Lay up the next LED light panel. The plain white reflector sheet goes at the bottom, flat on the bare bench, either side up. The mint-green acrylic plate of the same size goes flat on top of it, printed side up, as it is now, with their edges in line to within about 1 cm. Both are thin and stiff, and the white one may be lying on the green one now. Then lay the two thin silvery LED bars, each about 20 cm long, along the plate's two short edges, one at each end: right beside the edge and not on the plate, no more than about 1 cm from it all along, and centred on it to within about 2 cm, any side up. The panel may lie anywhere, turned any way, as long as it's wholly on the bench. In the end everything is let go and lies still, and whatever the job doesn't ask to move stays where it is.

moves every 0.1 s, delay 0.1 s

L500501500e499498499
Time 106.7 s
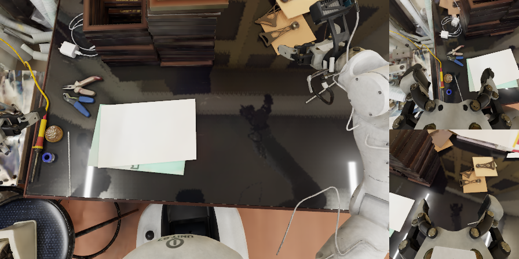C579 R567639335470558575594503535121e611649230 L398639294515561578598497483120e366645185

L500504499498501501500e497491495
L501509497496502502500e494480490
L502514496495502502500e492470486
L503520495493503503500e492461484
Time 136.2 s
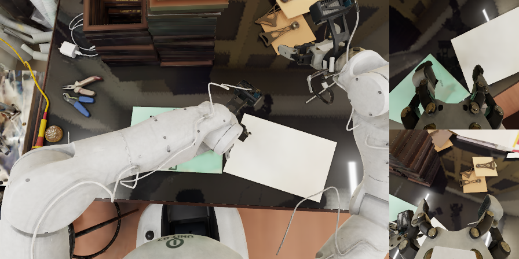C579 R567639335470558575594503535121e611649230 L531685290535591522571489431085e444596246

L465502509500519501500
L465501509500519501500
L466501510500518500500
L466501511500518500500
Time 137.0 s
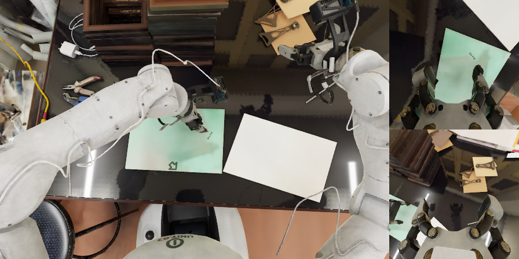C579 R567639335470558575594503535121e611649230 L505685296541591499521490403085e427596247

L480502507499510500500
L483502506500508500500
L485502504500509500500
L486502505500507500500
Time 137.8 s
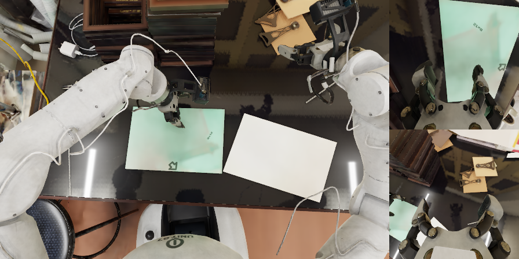C579 R567639335470558575594503535121e611649230 L492686300538592489496490401085e423600248

L497507500499502499500
L496507501
L497505501499502499500
L499503500
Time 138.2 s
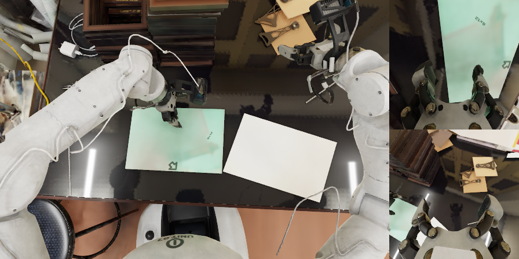C579 R567639335470558575594503535121e611649230 L491688300538592488493490401085e421604249

hold
hold
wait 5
L504505499
L508509497500501500500
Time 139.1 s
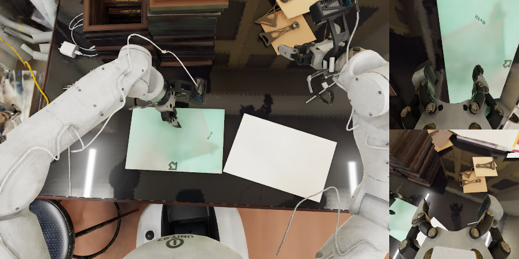C579 R567639335470558575594503535121e611649230 L491689300539591487492489401085e422605249

R507501489502498498460 L510511496
R513501478505497495460e525487465 L510511497500501500500
R519502472506497493460e532479451 L505508497
R521505469506496492470 L501505496
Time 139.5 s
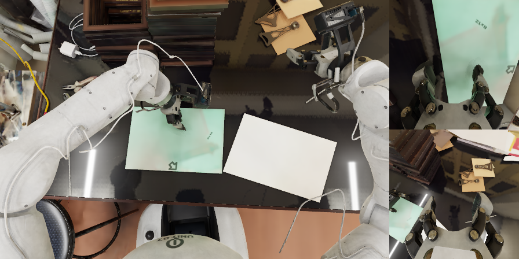C579 R570638329470555578592497538083e617645221 L494693299538591486490489401085e424607250

R523506470506496493482 L499504495
R514507480503498494493 L500503496
R507510490499500494500 L500502498
R508508483501498495500e495441466 L499501496
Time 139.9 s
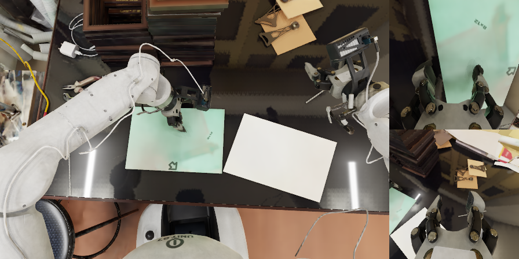C579 R576638320470551581590487541060e626623198 L494694298538591487490490401085e423607250

R517504473505496493500 L499501494
R527504468506497491500 L499501492
R518504477503498495500 L499501494
R516503478504498495500 L498501494
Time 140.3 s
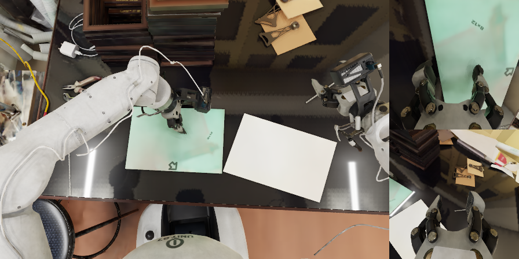C579 R581640311469548582586478545060e622604183 L494694296539591487491490401085e422607249

R517502473506497494500 L498501493
R522503468506497493500 L498501492
R515502478504498495500 L498501494
R515502478505498495500 L498501492
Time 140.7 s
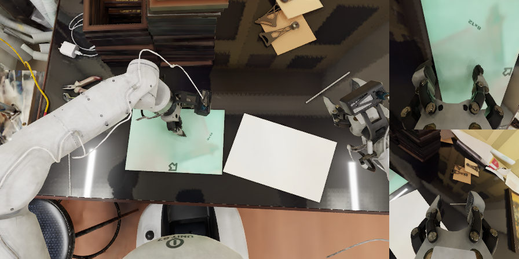C579 R588640301469544584582467547060e617598170 L494694294539591487491490401085e420606249

R515502472507496494500 L498501489
R520503467507496494500 L498501487
R514503477504497496500 L498501491
R511504477505497495500 L497501490
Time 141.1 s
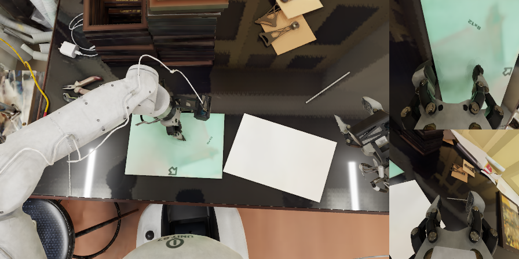C579 R593641290468539586575456549060e611596159 L494694291539591487491490401085e418604248

R509505470508495493500 L497501487
R511506466508495494500 L497501485
R506508466509494494480e484516469 L497501484
R501510465510493493480e483519470 L496501483
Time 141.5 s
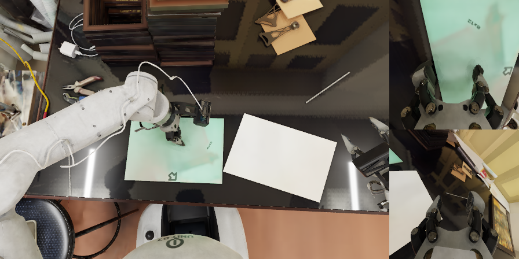C579 R597643278464533587566443549057e605598149 L493694286539591487491490401085e415603247

R498508470508494495487 L497501485
R494509473508495496500 L497501486
R488512471510493495500 L497501485
R487512474509493496500 L497501485
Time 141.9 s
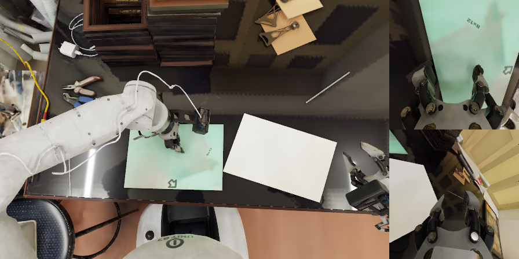C579 R595647265458525587555431547040e599604139 L493694281539591487491490401085e412601245

R485512477508494496500 L497501485
R479513477508493495500 L496501485
R477514476508492496500 L496501485
R476514478508492497500 L497501486
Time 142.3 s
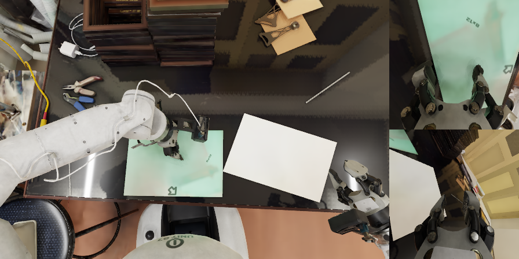C579 R587652255450518584544421543040e594608134 L492694275539591487491490401085e410600244

R475515479508493497500 L497501486
R473514479508492497500 L497501486
R482509487505495498500 L497501490
R483509487505495498500 L497501490e499493497
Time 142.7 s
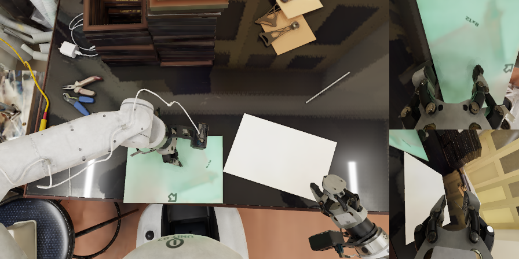C579 R577658247441512580535415538040e592611131 L491694271539591487490490401085e407599243

R477512482508493496500 L497501488e499493497
R473515479508493497500 L497501485
R482509487505496499500 L498501489
R483509487505495498500 L497501489
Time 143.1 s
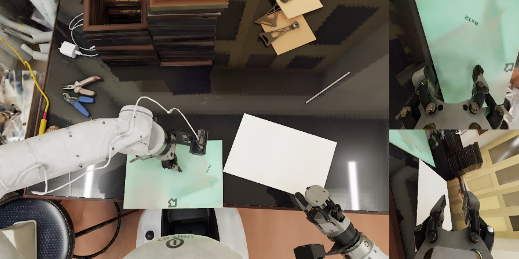C579 R569663240435508575527409533040e590613130 L491694267539591487490490401085e407597242

R477512482507493496500 L497501488
R474514480508492497500 L497501486
R482509487505495498500e502503501 L497501490
R483510487505495498500e502502501 L497501489
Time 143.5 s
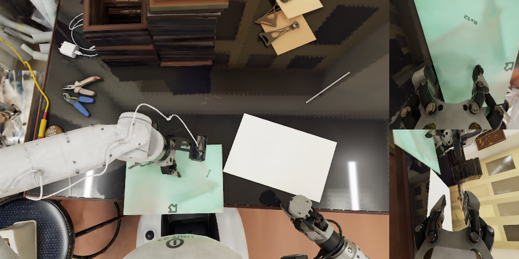C579 R560667233428504569520405526040e589616129 L490694263539591487490490401085e405596241

R477513482507493496500 L497501487
R473515479508492496500 L497501485
R483509487505495498500 L498501490
R484509487505496499500 L498501491
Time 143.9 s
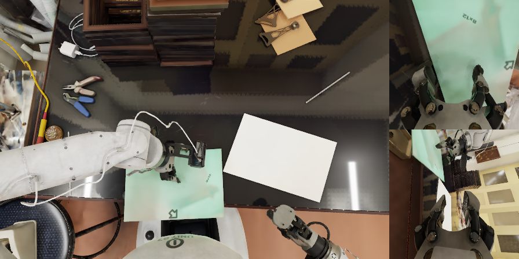C579 R551672227422502562512402518040e589619128 L490694259539591487490490401085e404595240

R478513482507493497500 L497501489
R474515480508492496500 L497501487
R483509488505495498500 L497501491
R483511489505496498500e499509499 L498499497
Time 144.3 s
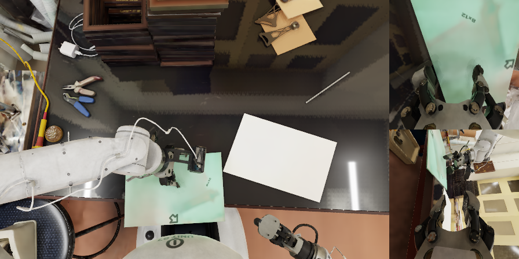C579 R543677220416500555506401510040e588623127 L490694255539591487490490401085e403595239

R477517486506494497500 L499498501
R475517486506494497500 L499496502
R477520494505497498500 L499490504
R480523500503499500500 L499486504
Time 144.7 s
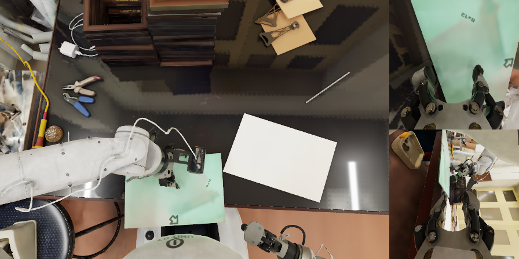C579 R534684214412501548500400502040e587629127 L489693255539591486490489401085e402594238

R484518502 L500487505
R490513503 L500485504
R493510503 L500483504
R495508503 L500484505
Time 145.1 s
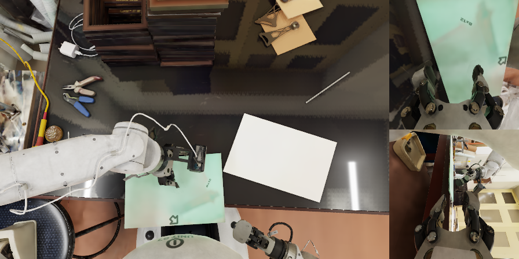C579 R528691215412500547501400500040e584637126 L490688256538591486490489401085e402592237

R496506502e491511498 L499487505
R497505502e491510498 L499489504
R498503502 L499493503
L500495502
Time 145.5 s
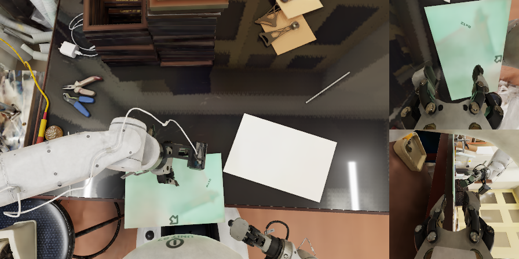C579 R526693216412499548501400500040e582641126 L490683257539591486490489401085e402589235

L500494501
L500492502
L499492502
L499493503
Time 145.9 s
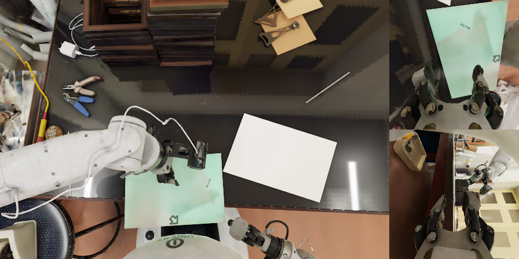C579 R526693216412499548501400500040e582641126 L490681257538591486490489401085e402588235

Re495503498 L499496502
Re495502498 L499498501
hold
hold
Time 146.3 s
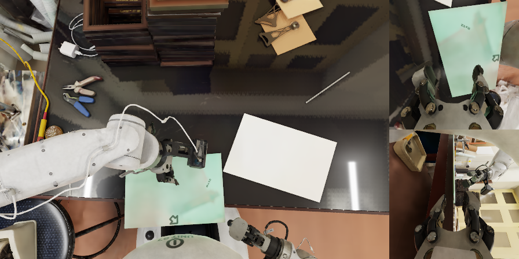C579 R526693216412499548501400500040e581642126 L490680258539591486490489401085e402588234

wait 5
R494500504
R488500508
R484498510
R483498510
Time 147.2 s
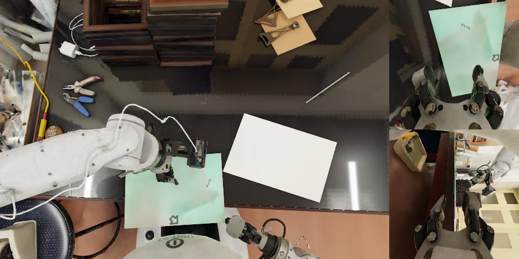C579 R523694217412500548500400501040e579644126 L489679258538591486490489401085e402588234

R489497507
R491497506501499500479
R491499506500499500479
R493498504500500500487
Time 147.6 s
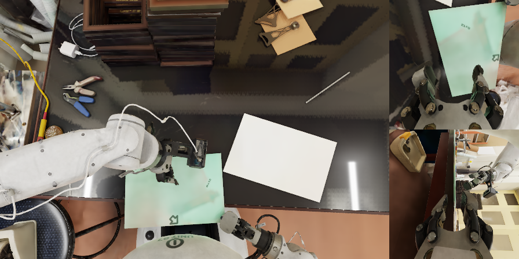C579 R519694220412500547500400501027e578647126 L489679258538591486490489401085e402588234

R496498501500500500478
R498499500500500500480
R499500500500500500491
hold
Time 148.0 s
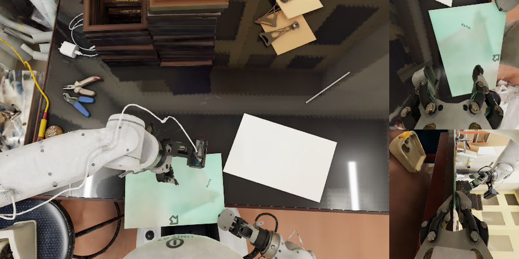C579 R518694221412500547500400501003e577648126 L489679258538591486490489401085e402588234

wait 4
R501494500
R501490500
R502488500
R503488500
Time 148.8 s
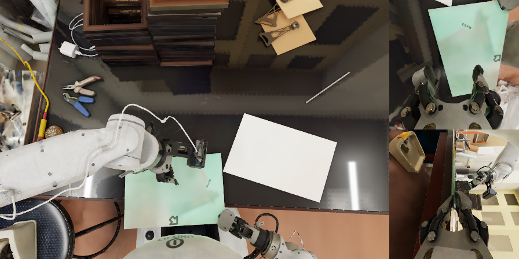C579 R518692221412501547500400501003e578647126 L489679258538591486490489401085e402588234

R502492500e506494501
R501497500e506498501
hold
hold
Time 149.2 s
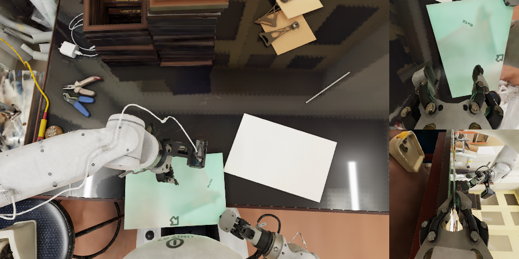C579 R519689221412501547500400501003e579644125 L489679258538591486490489401085e402588234

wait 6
R512499500500502500497
R525499499500504500497
R534503498500505499497
R536504498499505499497
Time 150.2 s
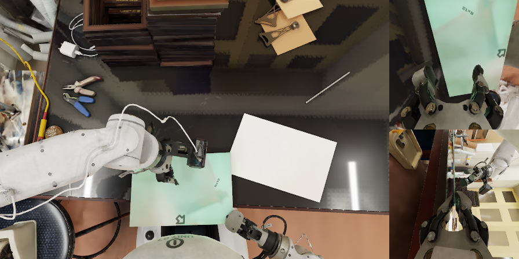C579 R525688221414499551501400500003e580642125 L489679258538591486490489401085e402588234

R528504498499504499497e510487502
R528503498499504499497e510487502 L511500497501501498534
R533502498499505500497 L521500493502502496534
R528503498500505499497 L520500492501503496524
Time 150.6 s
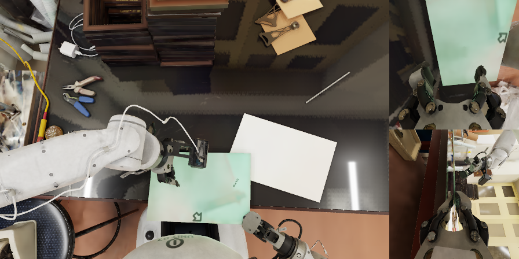C579 R538688221417499556501400500003e584637126 L492679258540591487490491401104e402588235

R527504498499504499497 L524500490501503496507
R531502498499505500497 L532500489502503494500
R529503498499505499497e497498499 L531500488502504494500
R529503498499504499497e495501498 L530501488501504494500
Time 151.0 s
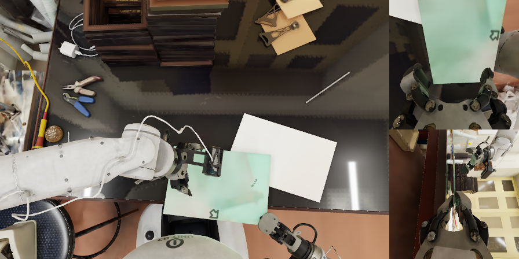C579 R549688220421499562501400500003e585634126 L503679254546588488486494401119e407589238

R532502500500505499497 L534500487502504493500
R530502500500505499497 L531500488502503494500
R529502499500505499497 L531500487501503494500
R532502498500505499497 L534500487501504493500
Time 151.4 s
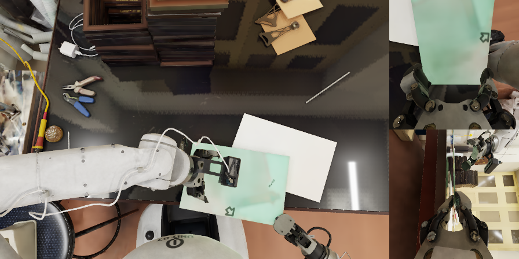C579 R561688220426499567501400500003e585633126 L515679250553584488481498402119e413590241

R530502498499505499497 L531500489502504494500e522498505
R530502498499505500497 L531500490502503494500e524496504
R532502498499505500497 L532500490503503494500
R529502499499504499497 L529500491502503494500
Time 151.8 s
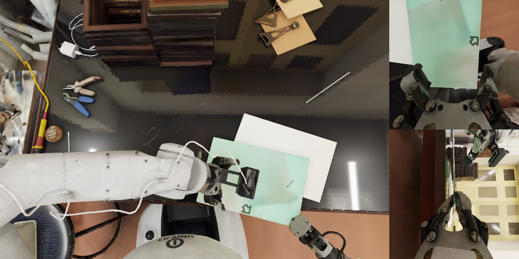C579 R573688219431499572501400500003e587633127 L528678245560579488476503403119e421591243

R527503499500504499497e501507501 L531499489501503494500
R527505499500504500497e501509501 L534499489502503493500e527501504
R525505500500505500497 L532499488502504494500e526499502
R514508500 L530501491503503495500
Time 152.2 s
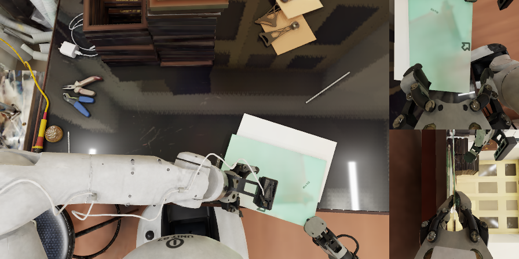C579 R584689219435499576501400500003e588635128 L541678240566574487472507404119e430593246

R506510500 L534500491503503493500
R502510500 L531499488501503493500
R501506500 L527499490501503494500e523502499
R500503500 L525499493501502495500e522499498
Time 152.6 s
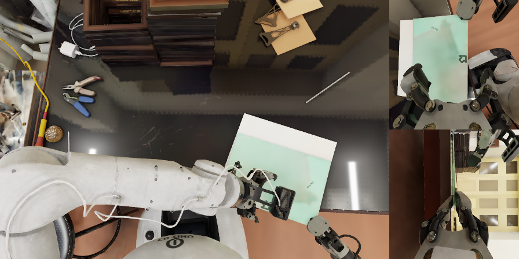C579 R586692219436499577501400500003e589637128 L553678236572568486469513406119e438595246

L520501495502502497500
L516501496501501497500
L514500496501501497500
L510500497
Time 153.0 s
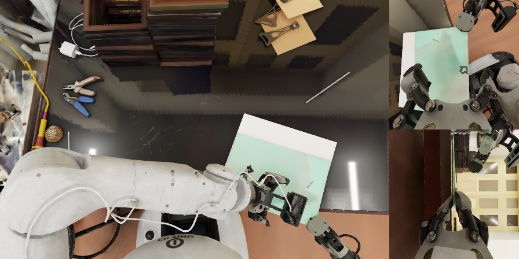C579 R586693219436499577501400500003e589637128 L560678233574565486468516407119e445595246

L507502498
L505504499
L505505499500501499500
L504506499
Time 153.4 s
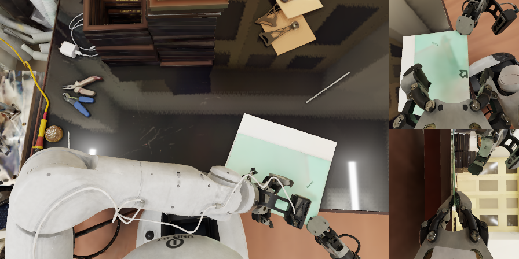C579 R586693219436499577501400500003e589637129 L563679233575564485467517407119e447597246

L504507499500500499500
L504506499
L503504500
Re496503499 L502501500
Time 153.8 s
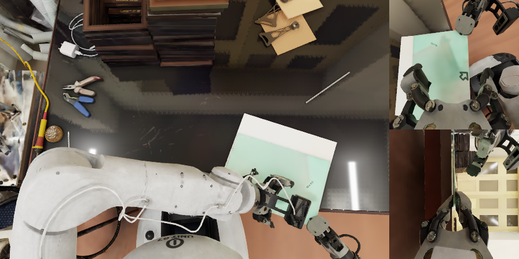C579 R586693219436499577501400500003e589637128 L564681232576564485467517407119e449598246

Re496503499
hold
hold
hold
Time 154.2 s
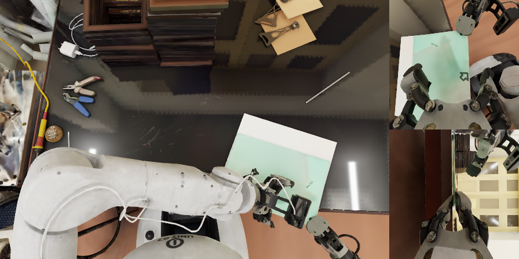C579 R586693219436500577501400500003e588638128 L564681232576564485467517407119e449599246

R500499500500500500522
R500499500500500500522
R500500500500500500517
hold
hold
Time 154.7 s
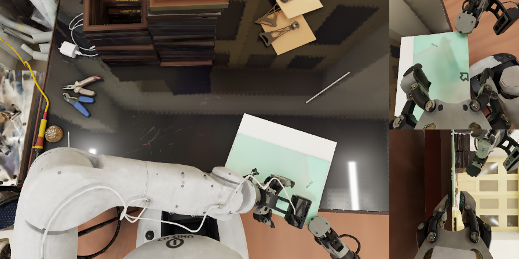C579 R586693219436500577501400500024e588638128 L564681232576564485467517407119e449599246

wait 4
R507500492500501500505
R513500484500503500505
R521494485497507501500
R524487489495510502500
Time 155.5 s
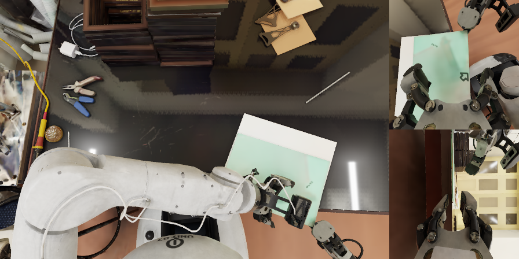C579 R590692215439499579502400500028e587637127 L564681232576564485467517407119e449599246

R523479499493511503500 L499506502
R519473508492512505500 L498512503
R513476509494509504500 L498512503
R513477510493508505500e500466502 L499513503e498514505
